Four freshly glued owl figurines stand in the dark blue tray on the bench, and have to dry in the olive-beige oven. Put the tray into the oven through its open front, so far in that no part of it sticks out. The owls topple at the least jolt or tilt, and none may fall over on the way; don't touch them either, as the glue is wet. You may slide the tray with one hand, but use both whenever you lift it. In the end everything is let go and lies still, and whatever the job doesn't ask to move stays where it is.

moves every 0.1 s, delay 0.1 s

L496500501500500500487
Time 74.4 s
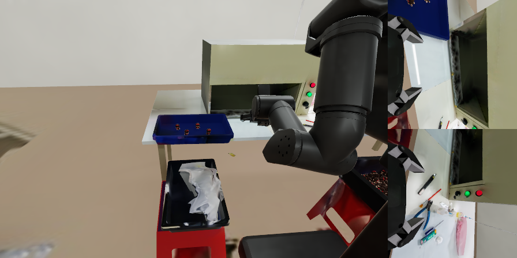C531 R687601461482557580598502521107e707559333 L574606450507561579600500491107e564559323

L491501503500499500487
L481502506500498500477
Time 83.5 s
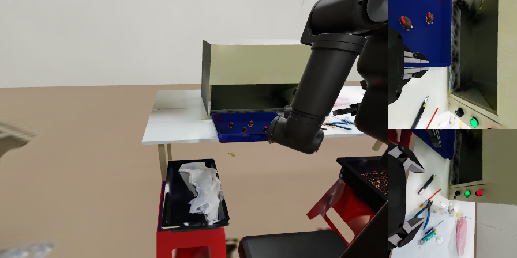C531 R687601461482557580598502521107e707559333 L622615466494560580600500507012e573570357

L508499501e491499514
L507499502
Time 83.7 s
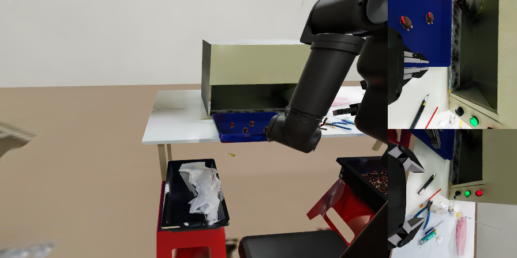C531 R687601461482557580598502521107e707559333 L623615466494561579600499508012e573570359

L507499501
L507499500
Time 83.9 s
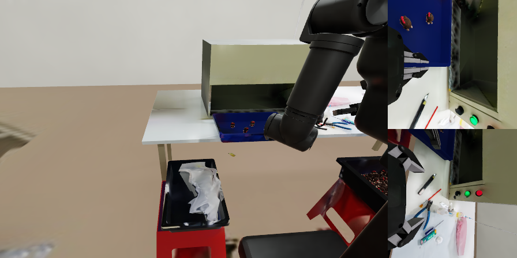C531 R687601461482557580598502521107e707559333 L624615467494560580600500507012e572570360

L506499500e495499510
L505499501e492499512
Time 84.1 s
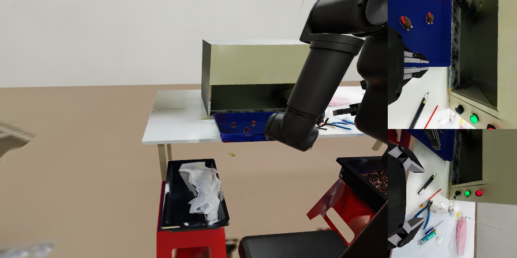C531 R687601461482557580598502521107e707559333 L625615466494560579600499508012e572570361

L503499502
L502499501
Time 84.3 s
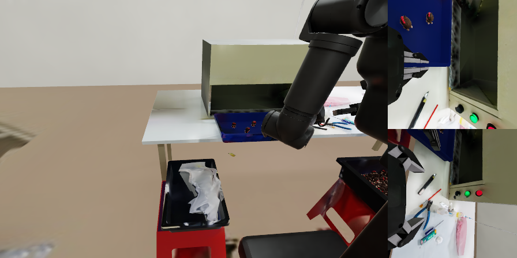C531 R687601461482557580598502521107e707559333 L626615467494560579600499508012e571570363

hold
hold
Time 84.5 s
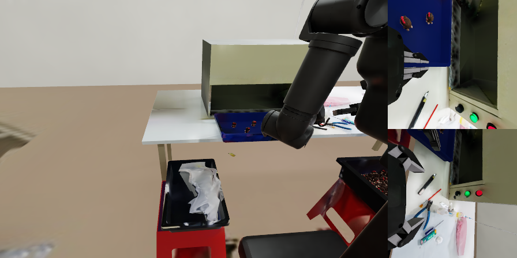C531 R687601461482557580598502521107e707559333 L626615467494560580600500507012e571570363

hold
L501499500500500500506
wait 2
